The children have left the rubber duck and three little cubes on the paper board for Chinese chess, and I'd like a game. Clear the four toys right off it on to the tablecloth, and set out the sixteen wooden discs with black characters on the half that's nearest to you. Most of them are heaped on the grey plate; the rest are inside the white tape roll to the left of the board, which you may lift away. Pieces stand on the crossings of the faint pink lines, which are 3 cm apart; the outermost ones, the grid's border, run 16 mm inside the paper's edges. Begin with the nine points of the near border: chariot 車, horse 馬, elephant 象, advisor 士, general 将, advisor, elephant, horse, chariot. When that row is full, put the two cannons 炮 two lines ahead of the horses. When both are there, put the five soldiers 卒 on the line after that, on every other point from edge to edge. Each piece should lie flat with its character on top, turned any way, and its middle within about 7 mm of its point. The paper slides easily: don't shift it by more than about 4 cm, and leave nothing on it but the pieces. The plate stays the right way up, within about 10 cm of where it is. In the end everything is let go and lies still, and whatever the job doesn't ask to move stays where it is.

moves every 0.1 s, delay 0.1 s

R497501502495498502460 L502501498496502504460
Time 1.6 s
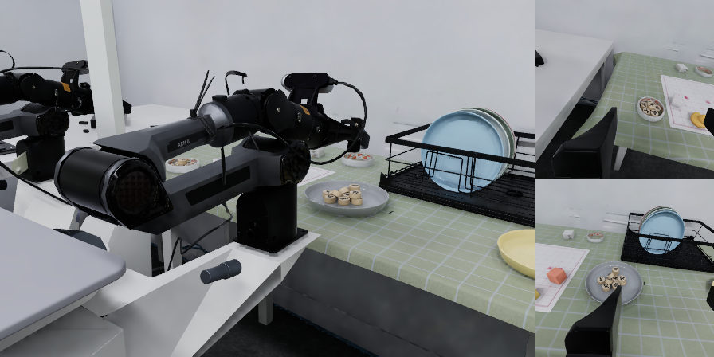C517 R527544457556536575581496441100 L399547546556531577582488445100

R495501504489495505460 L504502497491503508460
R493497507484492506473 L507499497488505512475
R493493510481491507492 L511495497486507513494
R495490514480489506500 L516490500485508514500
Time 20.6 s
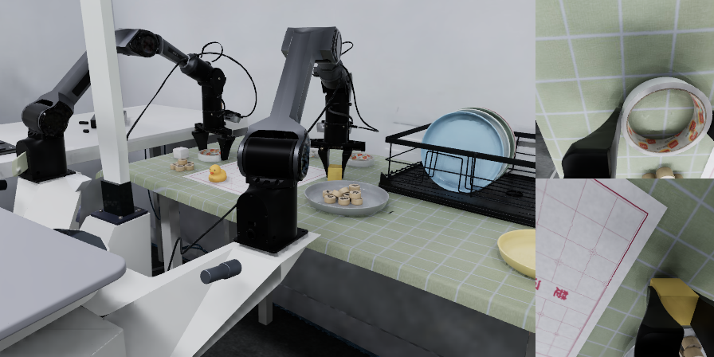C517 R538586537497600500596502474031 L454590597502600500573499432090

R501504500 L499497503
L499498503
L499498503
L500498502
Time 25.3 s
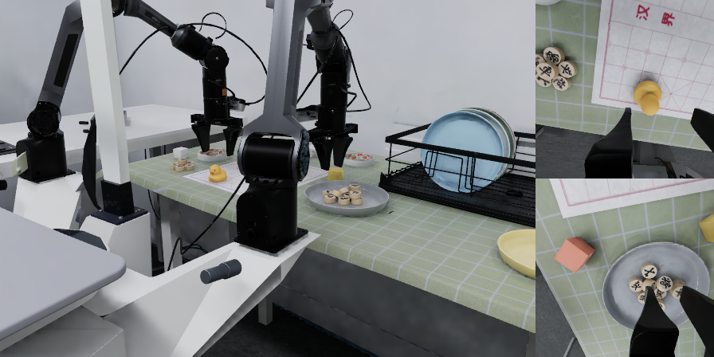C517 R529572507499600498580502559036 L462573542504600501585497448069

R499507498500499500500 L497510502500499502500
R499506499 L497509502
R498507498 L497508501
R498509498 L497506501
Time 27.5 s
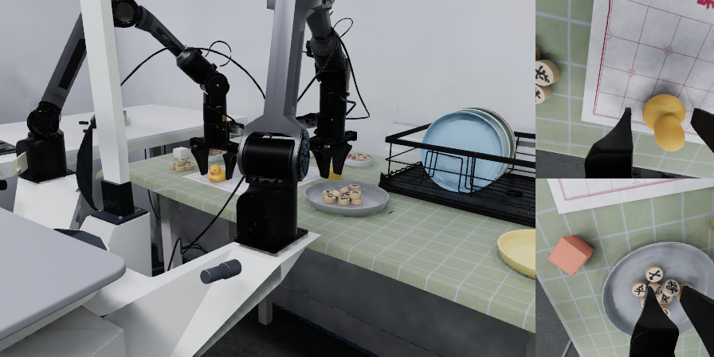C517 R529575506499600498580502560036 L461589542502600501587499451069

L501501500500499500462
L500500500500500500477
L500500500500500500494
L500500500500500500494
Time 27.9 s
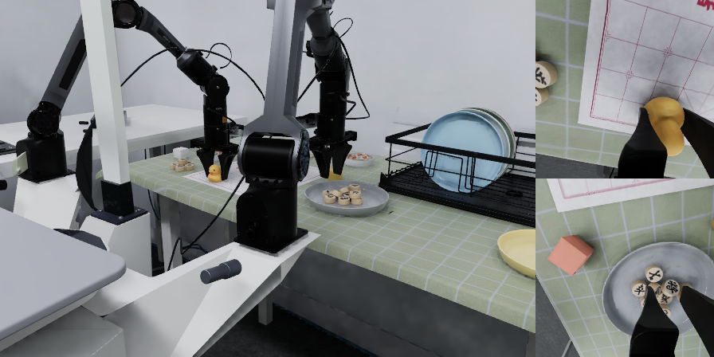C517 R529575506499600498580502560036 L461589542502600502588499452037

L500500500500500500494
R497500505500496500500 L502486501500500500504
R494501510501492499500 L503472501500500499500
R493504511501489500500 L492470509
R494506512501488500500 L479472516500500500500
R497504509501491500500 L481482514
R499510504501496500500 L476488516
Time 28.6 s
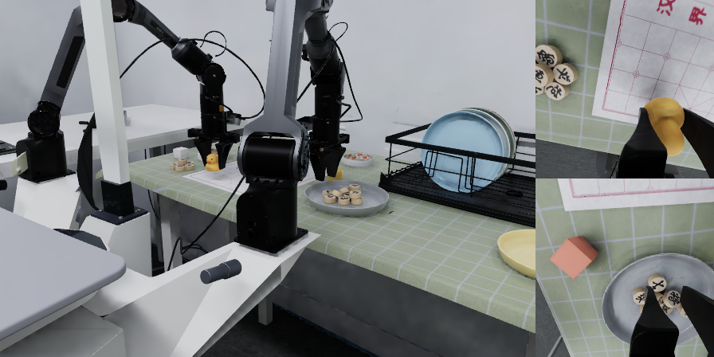C517 R526578508499600497573503569036 L458582545503600502588498452037

R500517500500499500500 L473489521500501499500
R500515499 L468489525
R500511499 L467490528
R500505500 L475491522
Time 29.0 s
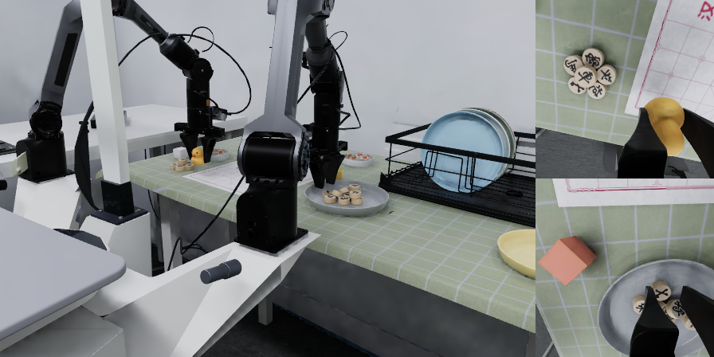C517 R526582508499600497571503570036 L449581551501600502588500452037

L475492521
L473493522501500498500
L473494523
L472496524
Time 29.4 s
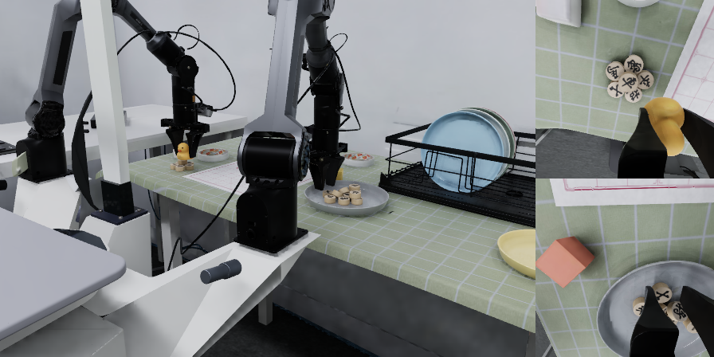C517 R526583508499600497571502570036 L438579559501600502588500452037

L471497525
L473497524
L472499523500501499500
L471502523
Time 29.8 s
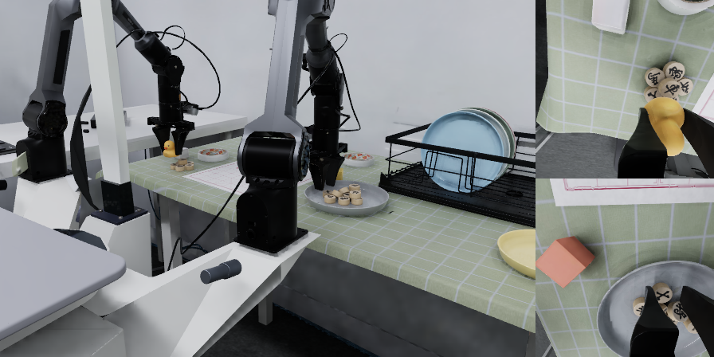C517 R526583508499600497571503570036 L427580567501600501588500452037

L475502520
L474504521
L474506522
L480506516
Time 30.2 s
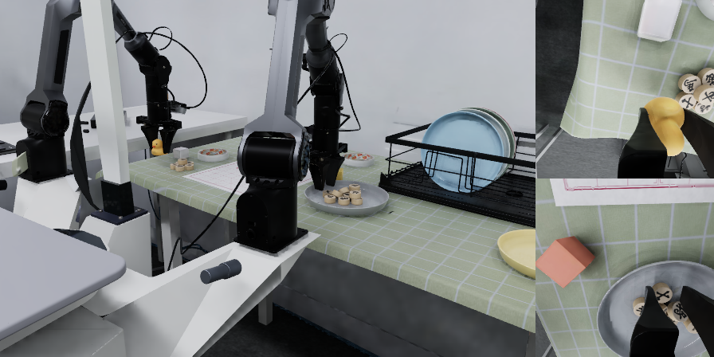C517 R526583508499600497571503570036 L418581575501600502587500451037

L484507515
L487507516
L488507516501500499500
L493504515
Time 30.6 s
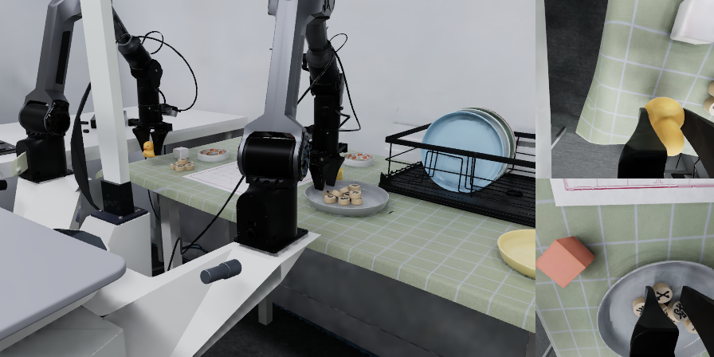C517 R526583508499600497571503570036 L411584579501600501587500451037

L497505508
L499506503
L500507500
L498508496499500499500
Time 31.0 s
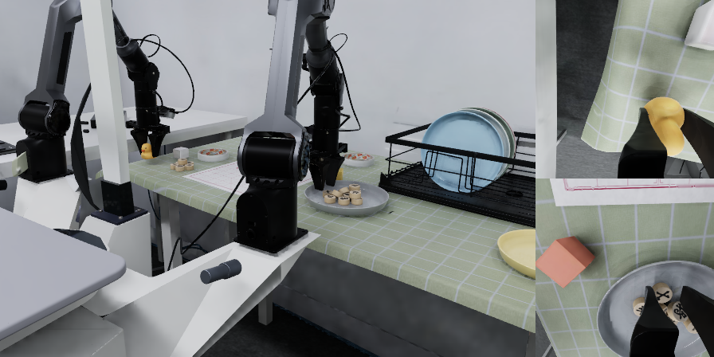C517 R526583508499600497571503570036 L409585582502600503587500451037

L498506496
L499507497
L501507497
L501507497
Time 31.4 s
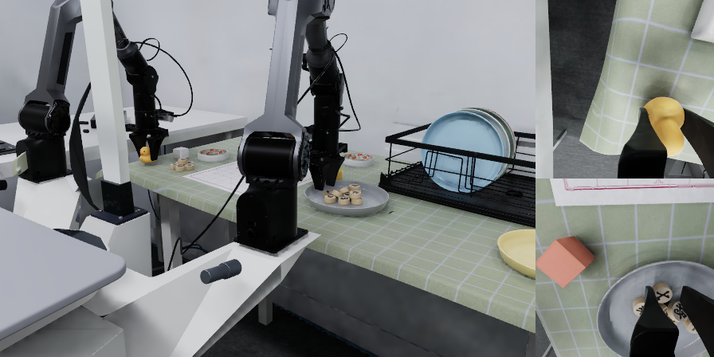C517 R526583508499600497571503570036 L408588581501600502587500451037

L501505498
L502502499
L502501499
L502500499
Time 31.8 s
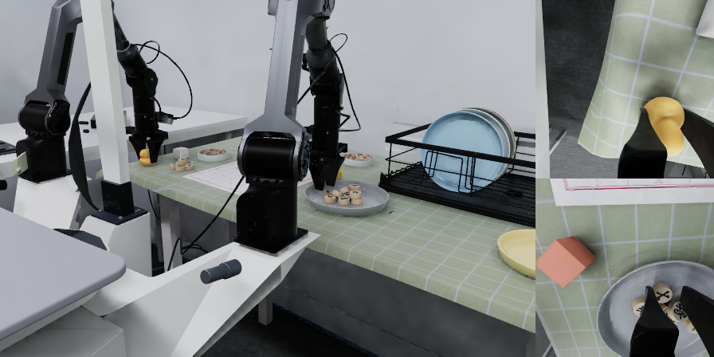C517 R526583508499600497571503570036 L408589580501600502587500451037

L502500499
hold
hold
hold
hold
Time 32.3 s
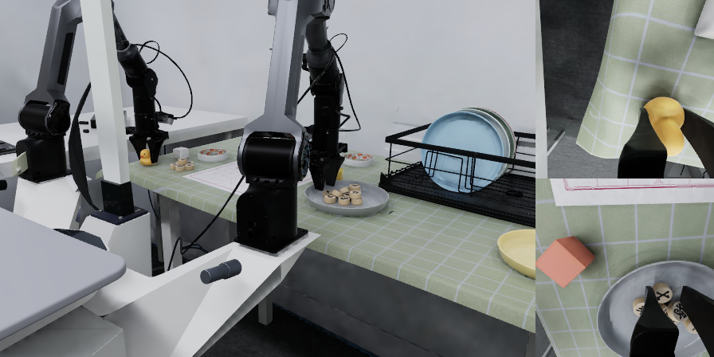C517 R526583508499600497571503570036 L408589580502600502587499451037

hold
hold
R501507500
R501514500
R501514500
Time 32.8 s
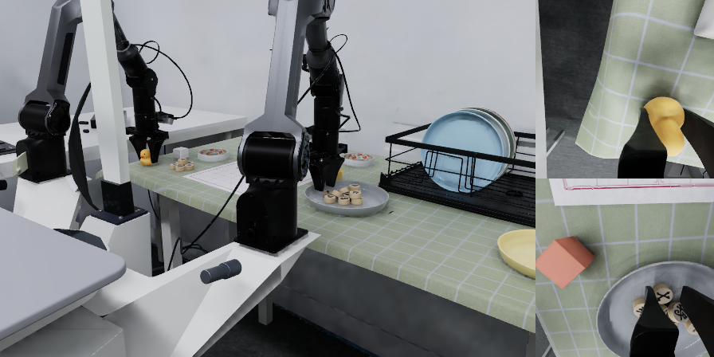C517 R526584508499600497571503570036 L409589580502600502587499451037

R501510500
R501504500
R500501500
R500500500500500500480 L500500500500500500531
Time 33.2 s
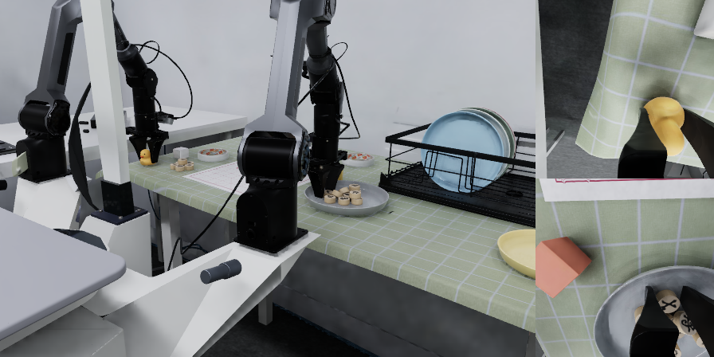C517 R526587508499600497571503570036 L409589580502600502587499451037

R501500500500500500480 L500500500500500500531
R501500500500500500491 L500500500500500500519
R500500500500500500494
R500500500500500500494
